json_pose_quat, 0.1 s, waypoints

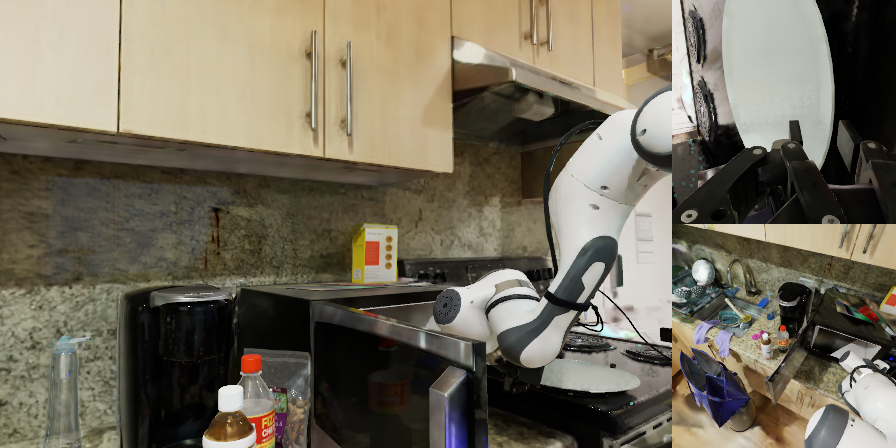R 395 -532 104, -36 -78 -51, 22 46 -86, 32. Camera 316 530 390, 47 -88 5, -88 -47 -1
{"arm": {"position": [0.395, -0.532, 0.104], "rotation": [0.104, -0.189, -0.847, 0.485], "gripper": 0.032}}

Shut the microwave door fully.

{"arm": {"position": [0.408, -0.478, 0.147], "rotation": [0.097, -0.197, -0.877, 0.428]}}
